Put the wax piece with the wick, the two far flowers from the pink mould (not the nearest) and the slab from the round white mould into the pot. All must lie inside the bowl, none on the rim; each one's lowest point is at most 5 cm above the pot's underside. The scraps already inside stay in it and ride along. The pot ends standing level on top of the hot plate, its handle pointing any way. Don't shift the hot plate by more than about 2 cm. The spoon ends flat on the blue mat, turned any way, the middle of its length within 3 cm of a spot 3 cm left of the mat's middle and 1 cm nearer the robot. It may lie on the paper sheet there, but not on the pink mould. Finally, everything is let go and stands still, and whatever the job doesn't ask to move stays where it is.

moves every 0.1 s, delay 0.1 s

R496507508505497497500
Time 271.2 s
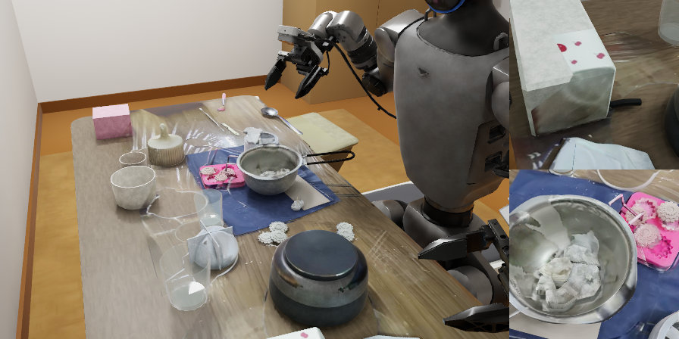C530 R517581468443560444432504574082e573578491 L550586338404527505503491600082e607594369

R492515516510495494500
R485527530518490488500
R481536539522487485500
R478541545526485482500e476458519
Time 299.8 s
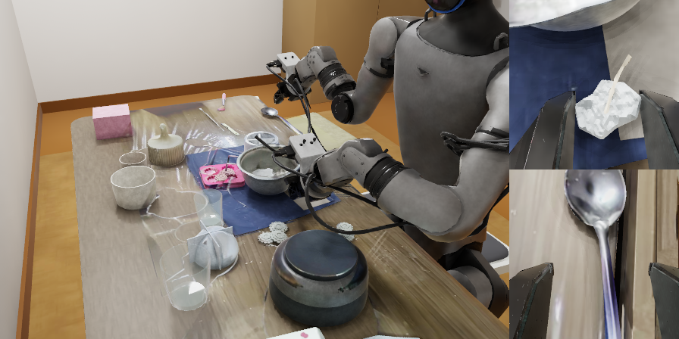C530 R521611535469569566590498544040e556591473 L526619433476569569594497535026e564587371

L496495500
L496495501
L497495501
L496495501
L496495501
L497495501
L497495501
L497495501
L497495501
L497495501
L497495501
L497495501
L497495501
L497496501
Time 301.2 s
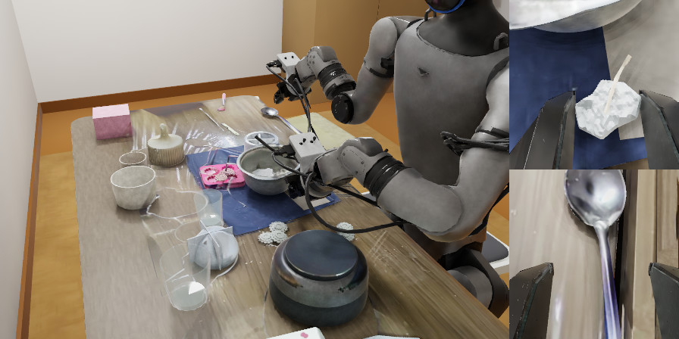C530 R521611535469569566590498544040e556591473 L525619433476568569593497535026e564587371

L498497501
hold
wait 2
L503488497
L507478493499500499490
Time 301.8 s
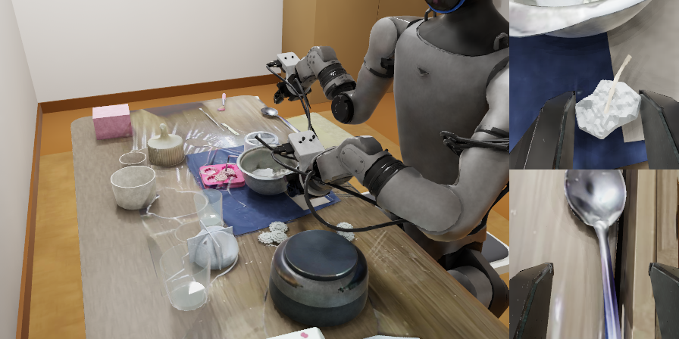C530 R521611535469569566590498544040e556591473 L525617433476568569593497536026e562586372

L504465501496500498490
L498460511493500497490
L486474531491500496490
L476494542490498494490
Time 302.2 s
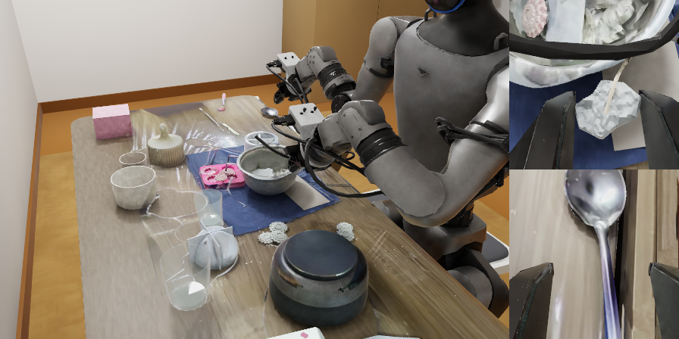C530 R521611535469569566590498544040e556591473 L524602438477571566594499533026e556581378

L474509536491496494490
L477514525492496496490
L480514518494497497490
L482511521495498498490
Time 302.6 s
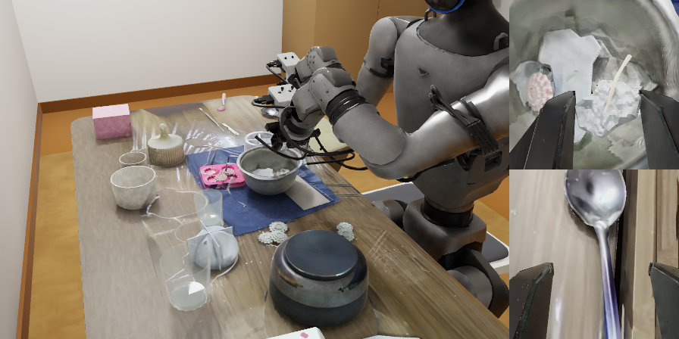C530 R521611535469569566590498544040e556591473 L517604452480578560594497535026e549573393

L484521516495498499490
L487532510495498499490
L490536501496499500490
L493532498497499501490
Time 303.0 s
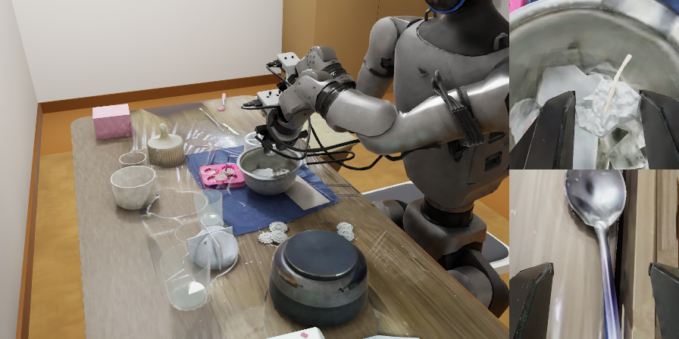C530 R521611535469569566590498544040e556591473 L514612458482580557593495536026e549570402

L496521496
L499510498
L500504499498501501514
L500503498498501500508
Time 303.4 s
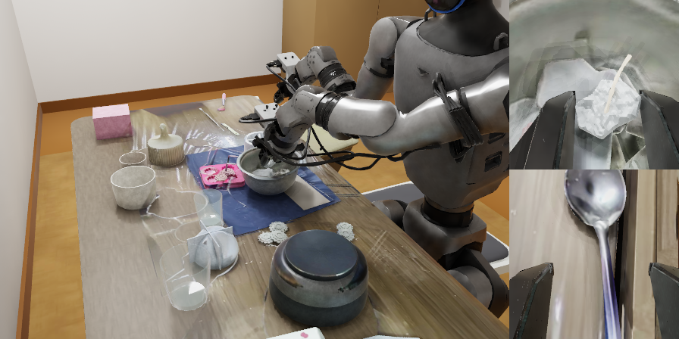C530 R521611535469569566590498544040e556591473 L513616457481581556593496537027e550571403

L499503498498501500506
L499502499
L499502499
hold
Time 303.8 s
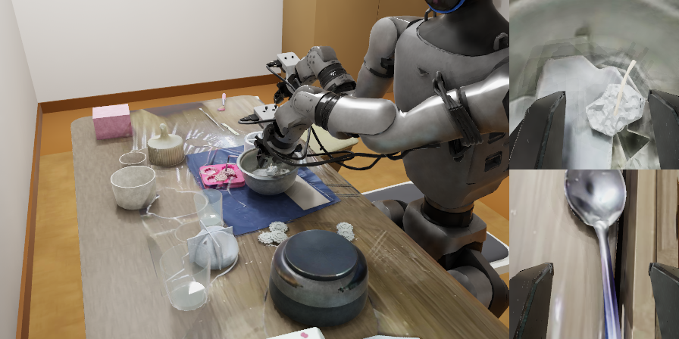C530 R521611535469569566590498544040e556591473 L512617457482581556593496537035e550570404

hold
L499491498500497501500
L498481497502494500500
L489472488508485496500
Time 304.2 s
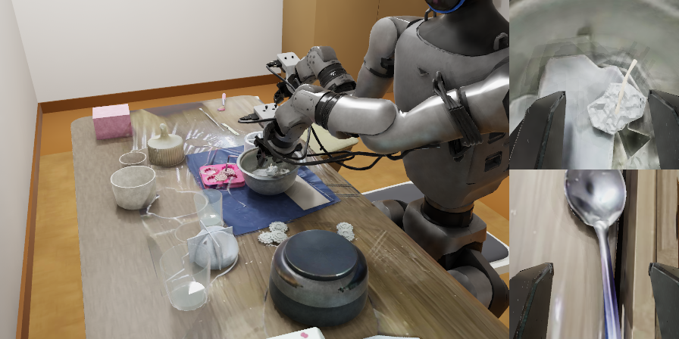C530 R521611535469569566590498544040e556591473 L512614456479581555592497539035e550571402

L481470478512477493500
L471479468516472492500
L468490464517470491500
L472501470514475493500
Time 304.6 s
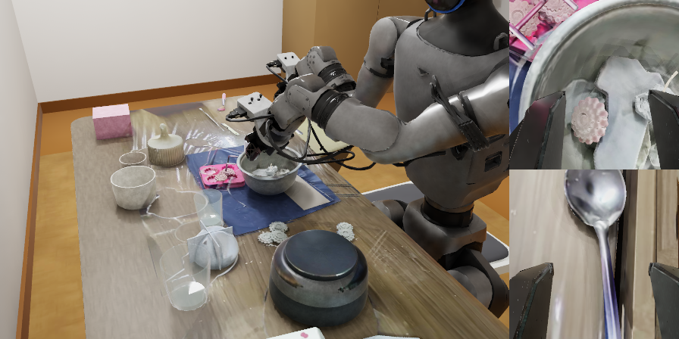C530 R521611535469569566590498544040e556591473 L503607447467574559574481564035e549572397

L479508479511481494500
L489507489506489497500
L494504494503495499500
L498501498
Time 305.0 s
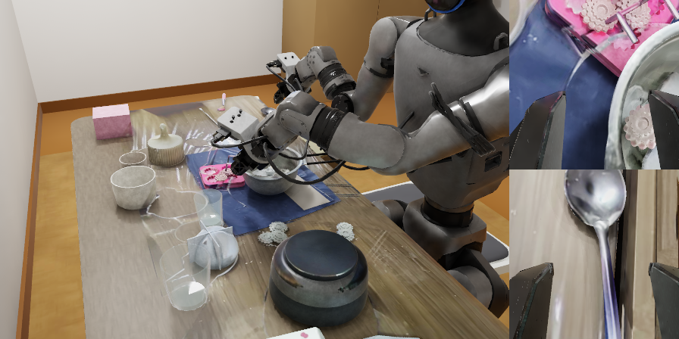C530 R521611535469569566590498544040e556591473 L498609442461570560561471574035e550575394

L499500500
hold
hold
hold
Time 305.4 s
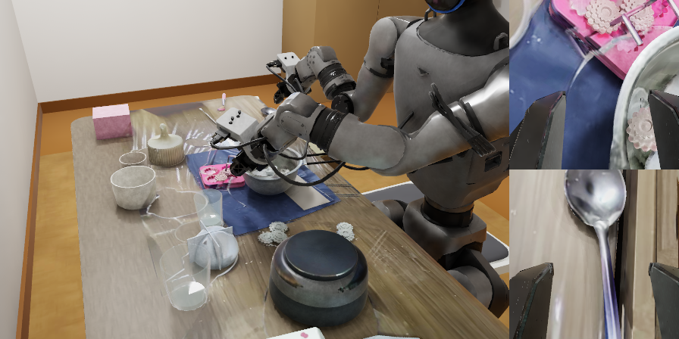C530 R521611535469569566590498544040e556591473 L497609442460570560561471574035e550575394

hold
L501506505500501500500
L502511509499502500500
L503517509
L503519507
L503519505
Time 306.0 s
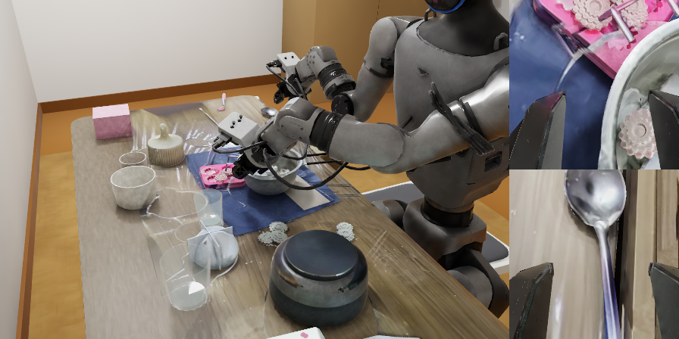C530 R521611535469569566590498544040e556591473 L498613444462570561562470573035e550575396

L504519504
L503512503
L501506501
L501502501500501500465
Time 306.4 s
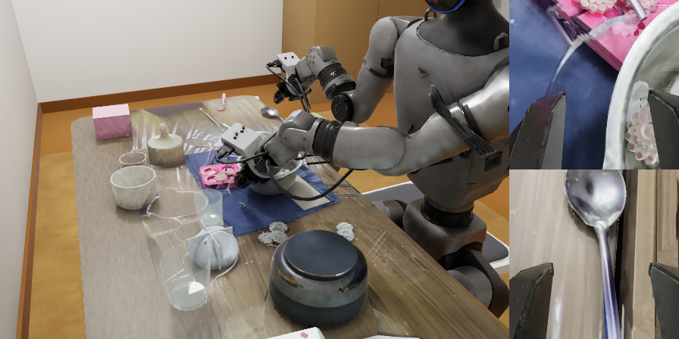C530 R521611535469569566590498544040e556591473 L499618445462570561562471573035e551577397

L501502501500501500465
L501501501500501500480
L500501500499501501492
L500501500498500501492
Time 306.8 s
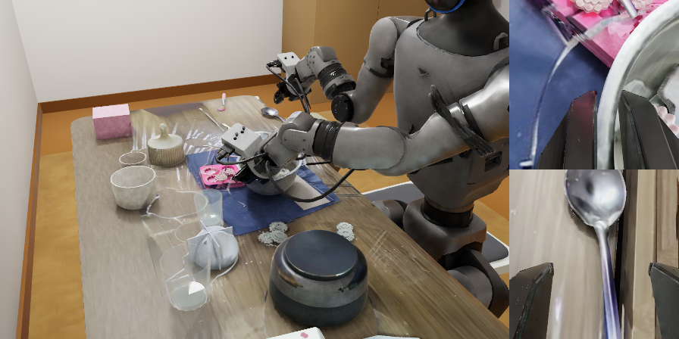C530 R521611535469569566590498544040e556591473 L499618446462569562562469572008e551577397

L500502500498500501492
L500494499
L500487500
L501481500
L500476503
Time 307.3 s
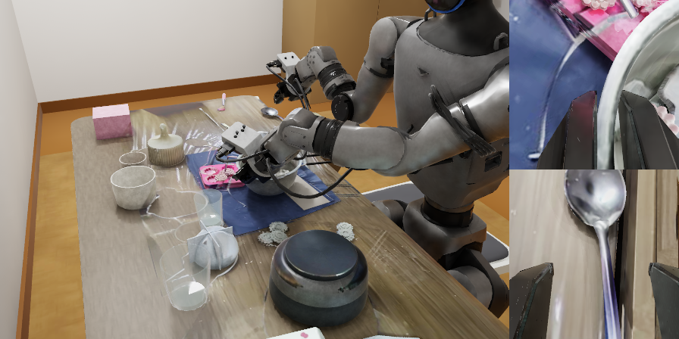C530 R521611535469569566590498544040e556591473 L499616444462571559562472574008e551576397

L500481504
L500489503
L499494502
L499495502
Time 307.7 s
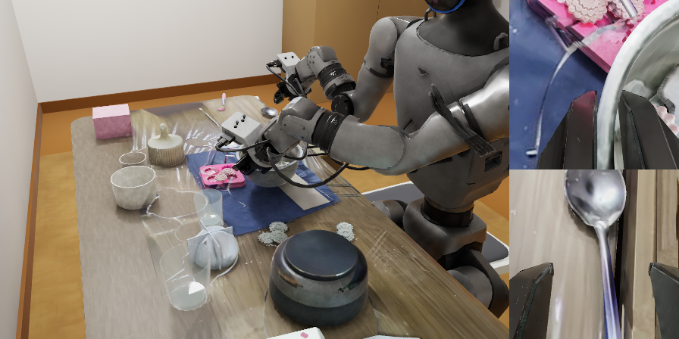C530 R521611535469569566590498544040e556591473 L500612445462571559562472573008e551576396

L499496502
L499496502
L499496502
L499496502
L499496502
L499496502
L499496502
L499496502
L499497502
L500498502
hold
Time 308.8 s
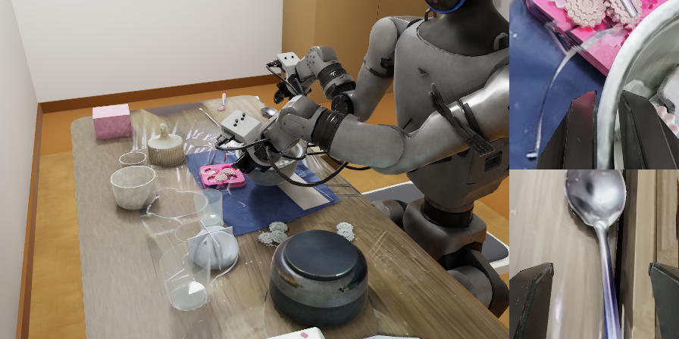C530 R521611535469569566590498544040e556591473 L499611445462570560562472573008e550575396

hold
L500487501
L500475501
L499461495
L497455489
L493461475500501500492
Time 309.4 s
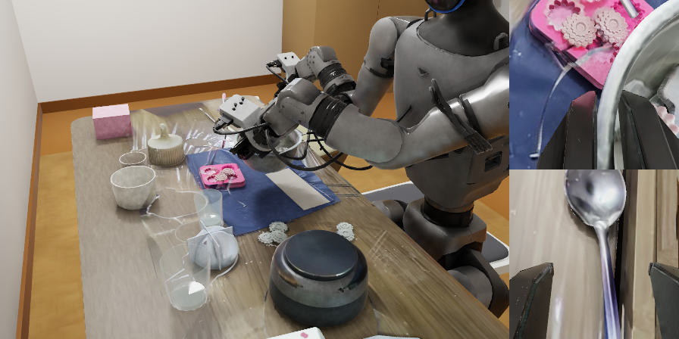C530 R521611535469569566590498544040e556591473 L498602444461570560563473573008e549572395

L491470464
L489485455
L490493453501502499492
L494498452
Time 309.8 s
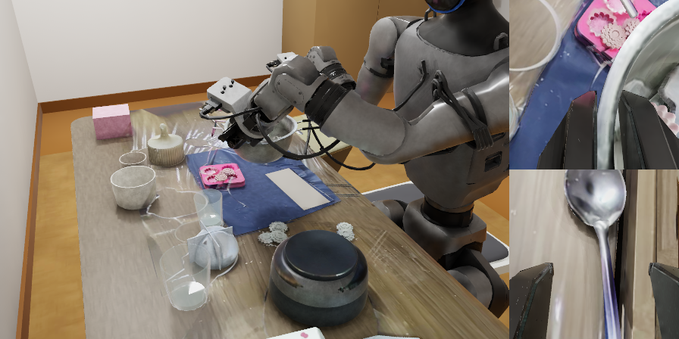C530 R521611535469569566590498544040e556591473 L494592429462570560563472572008e546566385

L498499451500502501492
L506498452
L512499452500502501492
L520499455
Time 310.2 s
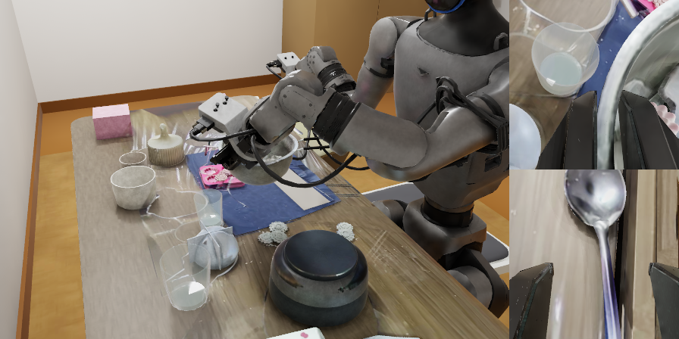C530 R521611535469569566590498544040e556591473 L495592410461570560564473572008e549566371

L524498457500502501492
L525497457
L524496457500502501492
L523497456
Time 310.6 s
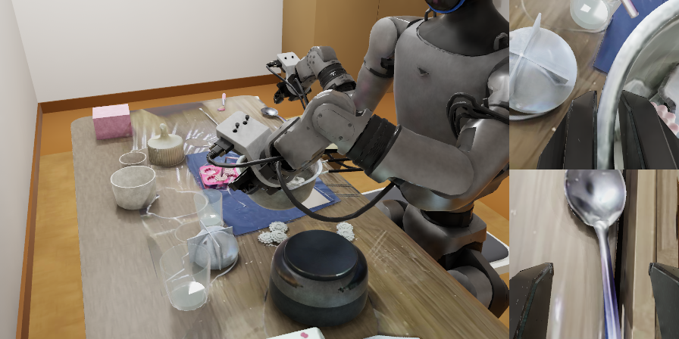C530 R521611535469569566590498544040e556591473 L504592393462570560565474571008e558567358

L523497455501501502492
L522498457
L521498458
L516503464501501502492
